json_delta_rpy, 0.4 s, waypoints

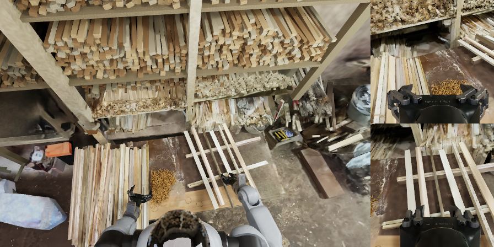R 389 -278 220, 59 19 -78, 16 -98 -12, 53. L 301 232 241, 80 -11 -59, -16 -99 -4, 102. Camera 29 -9 1527, 49 -1 -87, 1 -100 1

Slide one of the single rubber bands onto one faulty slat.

{"right": {"position": {"x": -68.8, "y": 127.5, "z": -61.3}, "rotation": {"roll": -2.0, "pitch": 26.4, "yaw": -8.7}, "grip": 0.51}}
